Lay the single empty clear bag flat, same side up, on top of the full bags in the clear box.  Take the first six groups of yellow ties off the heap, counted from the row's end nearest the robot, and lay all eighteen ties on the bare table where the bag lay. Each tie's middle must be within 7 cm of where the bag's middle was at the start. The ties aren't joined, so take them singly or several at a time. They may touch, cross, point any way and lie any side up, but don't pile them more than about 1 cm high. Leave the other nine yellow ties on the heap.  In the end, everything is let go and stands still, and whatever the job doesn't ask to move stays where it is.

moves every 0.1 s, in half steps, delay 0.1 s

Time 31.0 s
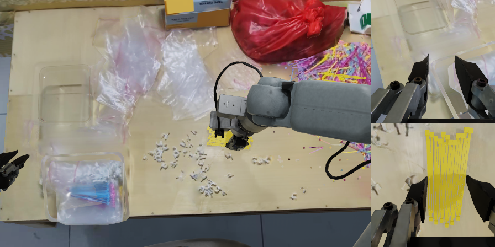C573 R527789326480598503512499599045e603657295 L411747309529578556594486470028e371647187

R498506502
R496502502e490492504
Re490492504
hold
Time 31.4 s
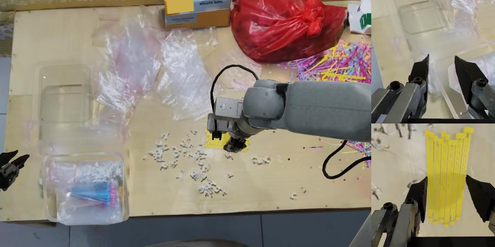C573 R527790326480598503512499599045e600655297 L411747309529578556594486470028e371647187

hold
hold
hold
R498500500502500500540 L500500500500500500540
R500498500502500500540 L500500500500500500540
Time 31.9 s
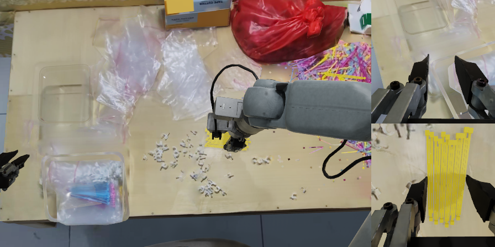C573 R527790327480598504512498599049e599654298 L411747309529578556594486470033e371647187

R500498496498500500539e476472507 L500500500500500500540
R500496500500500500520e468464507 L500500500500500500535
R506482506502500498508 L500500500500500500524
R502468498 L500500500500500500513e502484510
